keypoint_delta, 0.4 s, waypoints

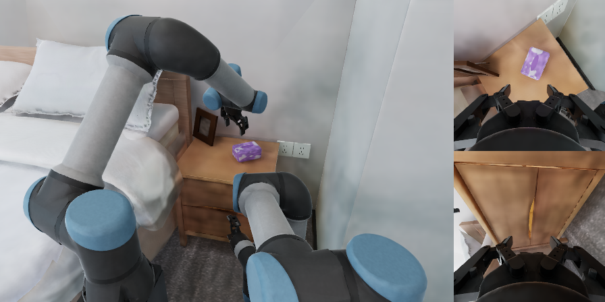R 10 886 907, -33 19 93, 1 98 -20, 85. L 34 559 1166, 7 96 27, 69 15 -71, 85. Camera 1202, 0 50 87, 100 0 0

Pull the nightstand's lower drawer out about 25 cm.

R481570566507485498499487509 L540548536503499506501498504
